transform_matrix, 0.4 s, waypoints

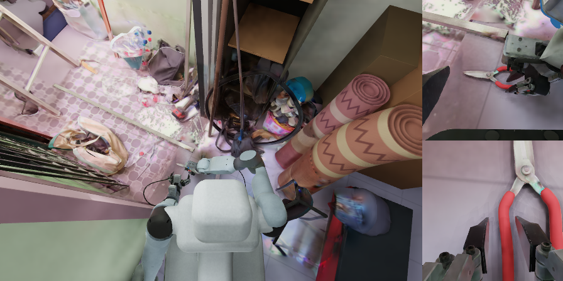R 343 181 82, 10 40 -91, 97 -26 -1, 28. L 288 216 280, 78 -11 -61, -12 -99 2, 101. Camera 13 31 1643, 35 -1 -94, -1 -100 1
right matrix: 0.240 0.965 0.102 0.343 0.879 -0.261 0.399 0.181 0.412 -0.006 -0.911 0.082; gripper: 0.028
left matrix: 0.608 -0.124 0.784 0.288 -0.058 -0.992 -0.112 0.216 0.792 0.022 -0.610 0.280; gripper: 0.101

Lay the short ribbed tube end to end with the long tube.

right matrix: 0.236 0.966 0.109 0.345 0.875 -0.260 0.409 0.170 0.423 -0.002 -0.906 0.161; gripper: 0.071
